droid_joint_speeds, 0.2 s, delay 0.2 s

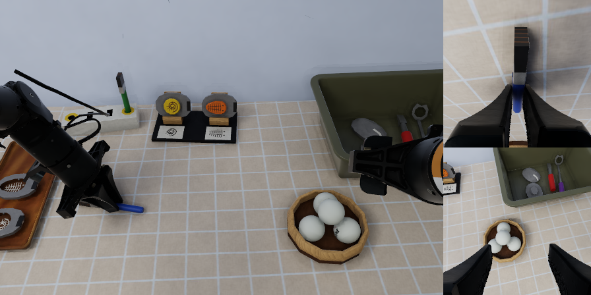R joints 48 72 -52 -40 58 76, 270 -167 219, 64 -11 -76, -17 -99 0, 65. L joints 5 123 -79 -31 58 -60, 382 223 16, -7 -41 -91, 99 -17 0, 11. Camera 10 27 525, 70 1 -71, -1 -100 -2

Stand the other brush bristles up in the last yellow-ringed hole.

[0.00, 0.00, 0.00, 0.00, 0.00, 0.00, 0.34, -0.03, -0.44, -0.01, 0.28, -0.21, 0.19, 1.00]
